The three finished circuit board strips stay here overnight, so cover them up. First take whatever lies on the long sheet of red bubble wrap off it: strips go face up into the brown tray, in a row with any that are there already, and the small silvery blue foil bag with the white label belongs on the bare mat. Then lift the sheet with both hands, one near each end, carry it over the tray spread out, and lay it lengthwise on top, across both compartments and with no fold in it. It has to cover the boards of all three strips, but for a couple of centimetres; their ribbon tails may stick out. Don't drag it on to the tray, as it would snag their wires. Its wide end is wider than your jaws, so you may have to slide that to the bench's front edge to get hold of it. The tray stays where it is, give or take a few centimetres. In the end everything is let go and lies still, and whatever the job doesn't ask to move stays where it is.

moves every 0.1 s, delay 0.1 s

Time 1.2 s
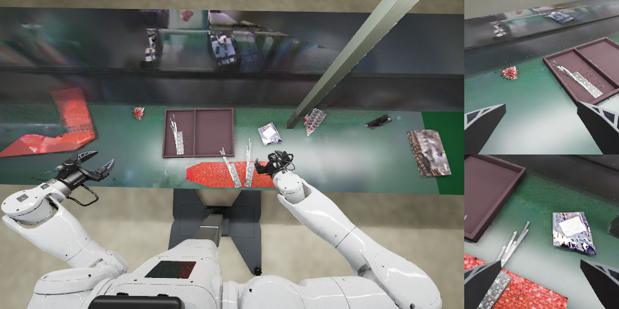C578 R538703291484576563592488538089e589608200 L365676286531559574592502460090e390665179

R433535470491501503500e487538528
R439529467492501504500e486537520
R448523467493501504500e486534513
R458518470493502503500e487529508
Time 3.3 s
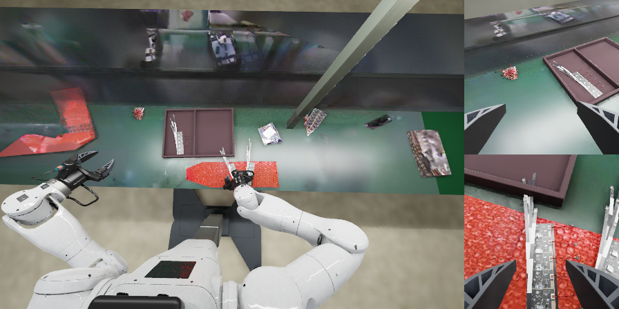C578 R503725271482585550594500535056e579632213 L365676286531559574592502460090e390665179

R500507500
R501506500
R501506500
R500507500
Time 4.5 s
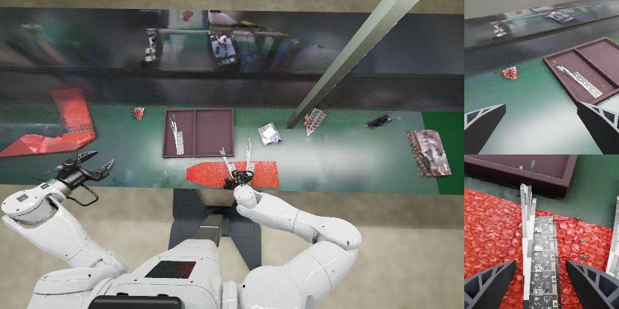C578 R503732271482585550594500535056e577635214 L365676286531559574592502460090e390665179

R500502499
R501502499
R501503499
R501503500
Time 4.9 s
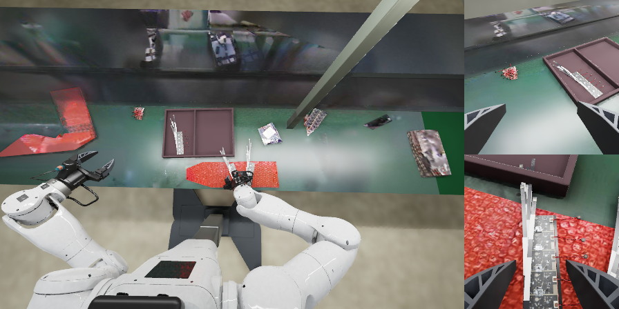C578 R503732271482585550594500535056e577635214 L365676286531559574592502460090e390665179

R501503500
R500500500
hold
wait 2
R500501500500500500460
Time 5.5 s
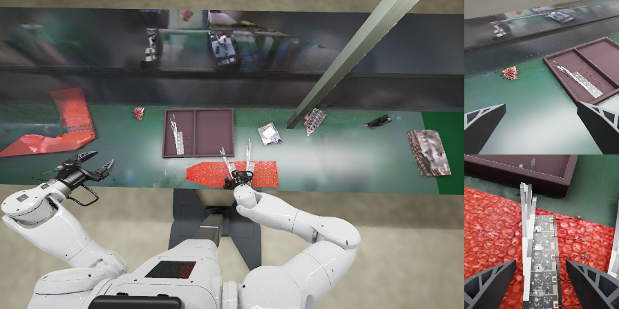C578 R503732271482585550594500535056e577636214 L365676286531559574592502460090e390665179

R500501500500500500460
R500500500500500500460
R500500499500500500463
R500500499500500500463
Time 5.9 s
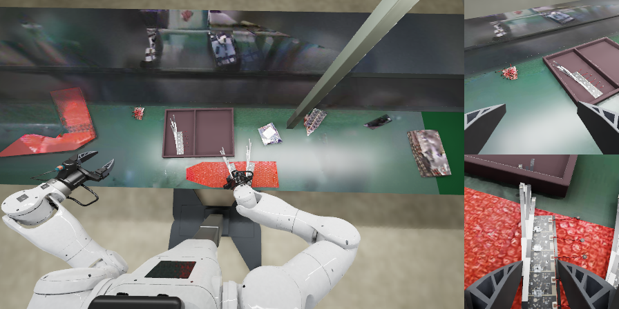C578 R503732271482585550594500535038e577635214 L365676286531559574592502460090e390665179

R500500500500500500463
R500493500
R500485500
R500472502
R500463503
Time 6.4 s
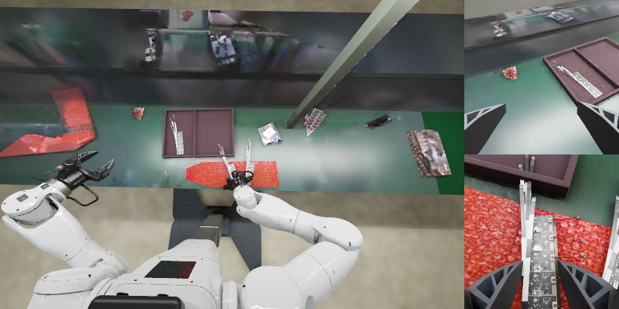C578 R503729270482585549594500535038e578634214 L365676286531559574592502460090e390665179

R500475504
R500491503
R501499502
R501499502
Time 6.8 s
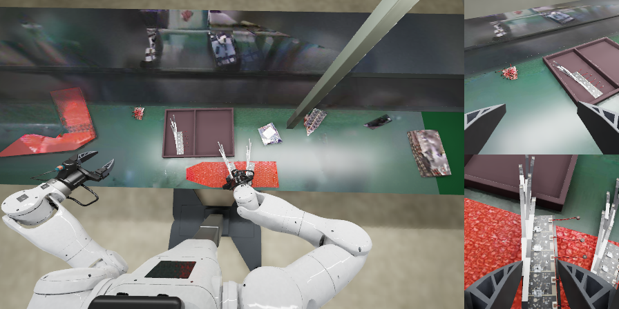C578 R503721271481585550594500535038e580631213 L365676286531559574592502460090e390665179

R501498501
R501498501
R500499501
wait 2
R490500512500502500490
R480500523500504500490
R474499528501505501490
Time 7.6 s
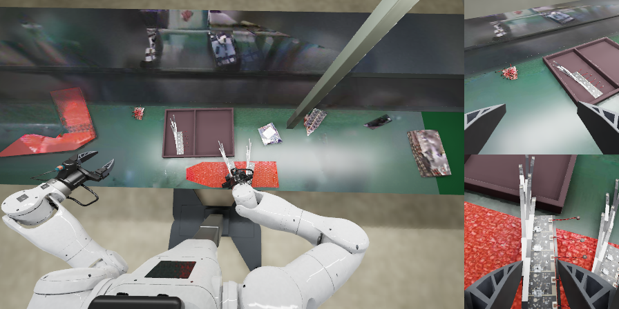C578 R501721274483585550595500532038e578633215 L365676286531559574592502460090e390665179

R475500527501505501490
R475501527500505500490
R475500527500504500490
R474500527500504501490
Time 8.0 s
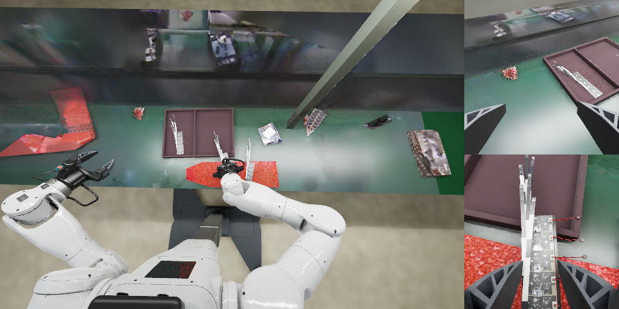C578 R491722285487585551597500525038e568641224 L365676286531559574592502460090e390665179

R475501527500505501490
R476500526500505500490
R476500526500505500490
R475500527500505500490
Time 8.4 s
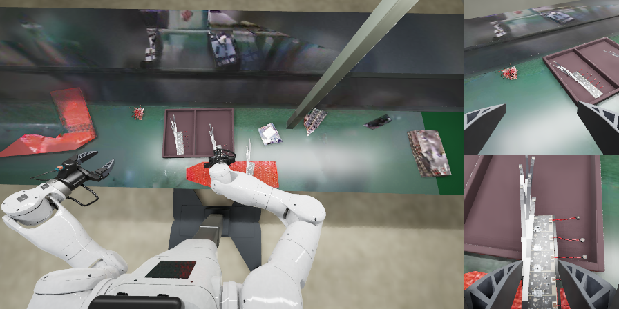C578 R481722295490585552598500518038e557646231 L365676286531559574592502460090e390665179

R475501526500505500490
R475501526500505501490
R475501527500505501490
R476500526500505500490
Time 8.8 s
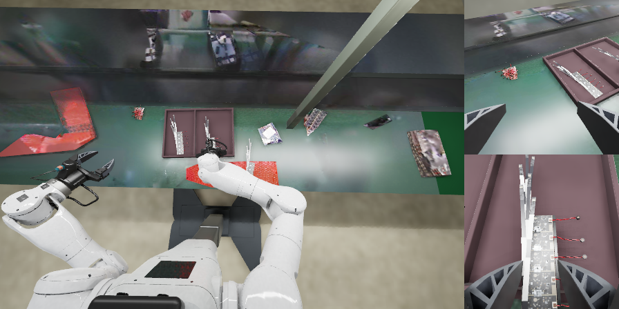C578 R471722306494585553599500511038e543649238 L365676286531559574592502460090e390665179

R476502526500505500490
R476505526500505500490
R481504520500504500490
R489515510
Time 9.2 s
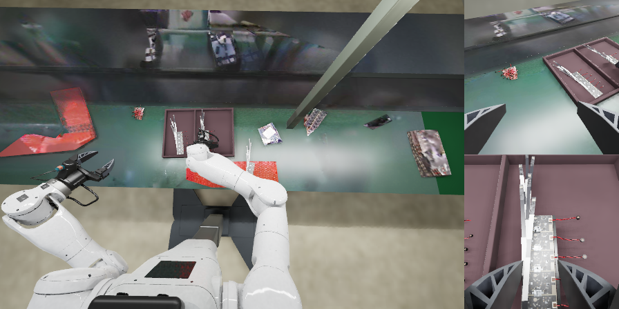C578 R462723316498585553600500504038e529649243 L365676286531559574592502460090e390665179

R496528505
R500526500
R500516498
R499506499500500500517
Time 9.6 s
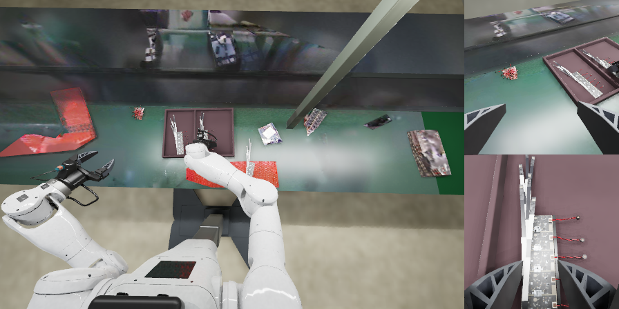C578 R460731319498585553600500503038e523650243 L365676286531559574592502460090e390665179

R500503498500500500517
R499502499500500500513
R499501499
hold
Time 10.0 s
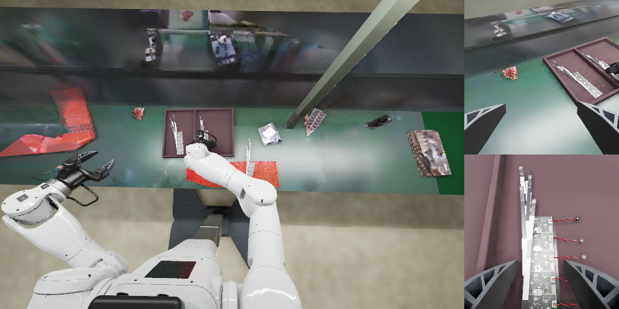C578 R460732319498585553600500503053e523650243 L365676286531559574592502460090e390665179

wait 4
R500487500
R500473500
R500466502
R500467502
R500481501
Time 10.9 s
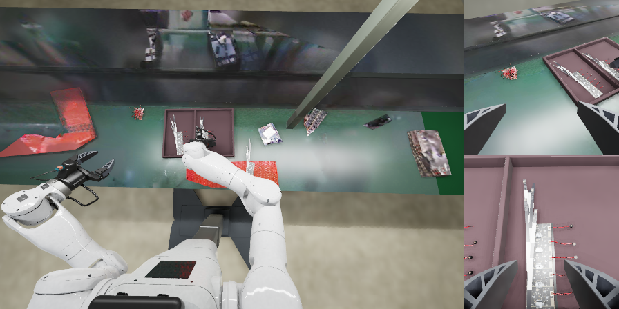C578 R460723318499585553600500503053e526649244 L365676286531559574592502460090e390665179

R500493502
hold
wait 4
R503499500e504498501
R513498499500499500500e515492503
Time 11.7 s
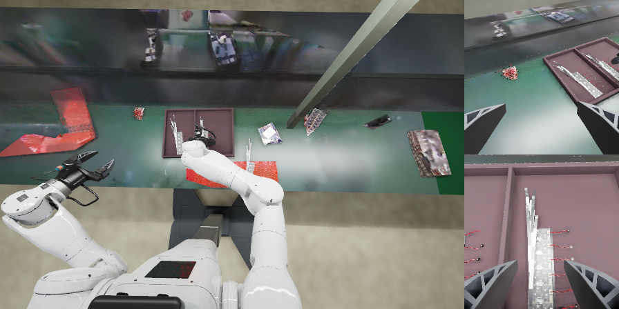C578 R460719318498585553600500503053e528647245 L365676286531559574592502460090e390665179

R527497496500498499500e530484505
R543499489499498498500e543476505
R557502478496499498500e553468502
R570506464492501497500e558462496
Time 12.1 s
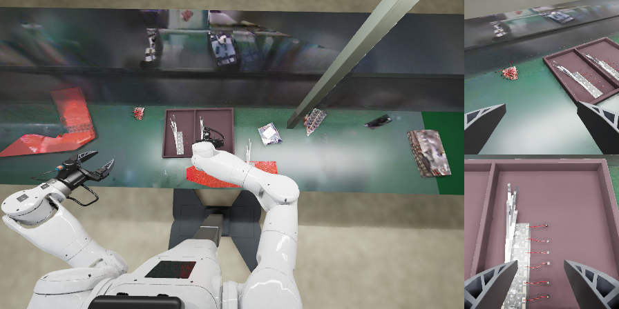C578 R473719314498586551600500505053e541640246 L365676286531559574592502460090e390665179

R578508451489504497500e559459488
R579509438486508499500e557459480
R574507428485511500500e552461473
R562503425485513501500e544465469
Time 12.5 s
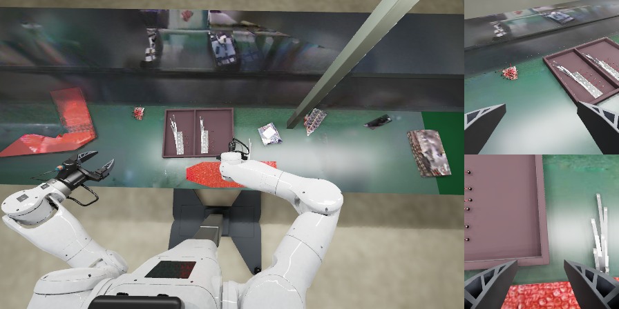C578 R503722293503594535600498496053e564624241 L365676286531559574592502460090e390665179

R545500430486513503500e534472469
R529498445489511504500e525480474
R515498466493507502500e514489483
R505499487498503501500e505496493
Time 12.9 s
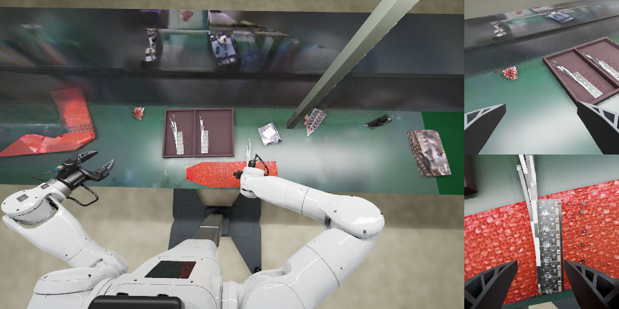C578 R520722267504599516598500479053e577614231 L365676286531559574592502460090e390665179

R501499498
hold
hold
hold
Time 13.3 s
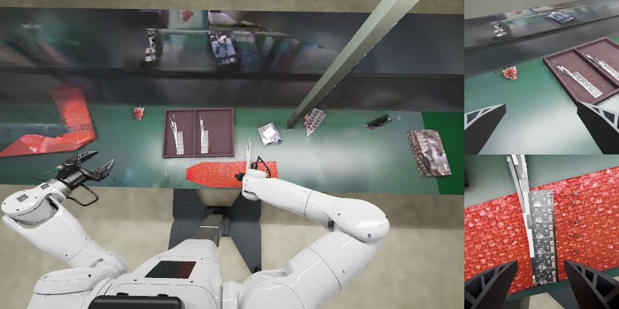C578 R521722265503599515597500478053e578613229 L365676286531559574592502460090e390665179

hold
R501502506
R503503511500499500500
R505502513
R503501511500499500500
R502501509
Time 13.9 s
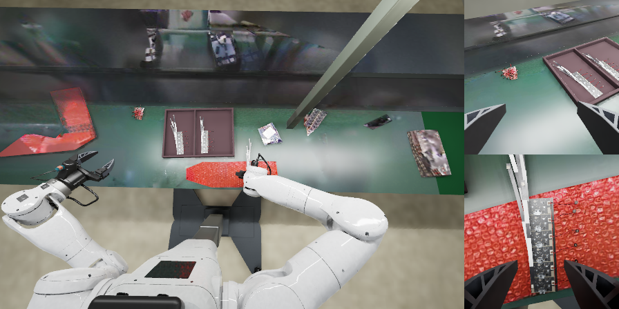C578 R522723269503599515598500479053e577613230 L365676286531559574592502460090e390665179

R502501508
R502501507
R502501507500499500500
R502501507
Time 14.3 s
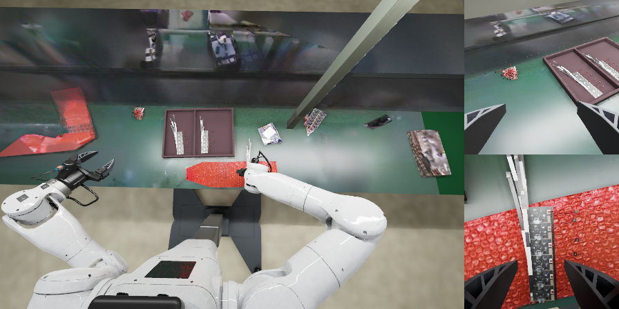C578 R523723271503599515598500480053e577613231 L365676286531559574592502460090e390665179

R501500506
R500500503
hold
hold
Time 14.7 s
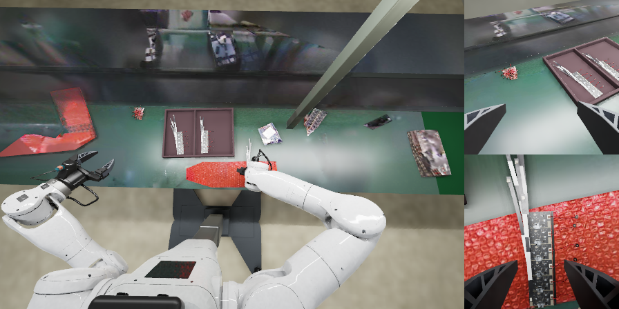C578 R523723273503599515598500481053e577613231 L365676286531559574592502460090e390665179

hold
R500502501
R500505501
R500506500
R501506500
R501507500
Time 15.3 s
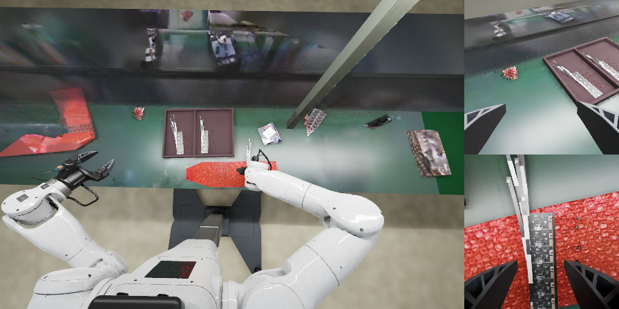C578 R523725273502599515598501481053e576613232 L365676286531559574592502460090e390665179

R501507500
R500507499
R501507499
R501507499
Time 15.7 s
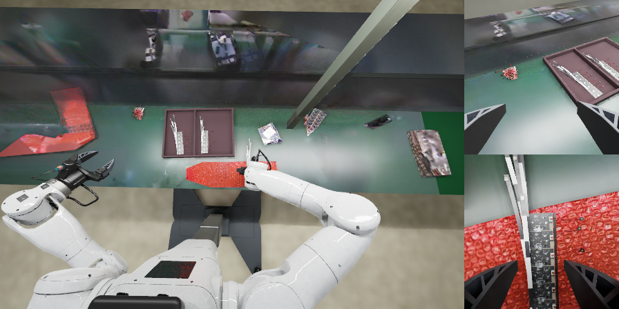C578 R523727274502599515598501481053e575614233 L365676286531559574592502460090e390665179

R501507500
R500507500
R501507499
R501507499
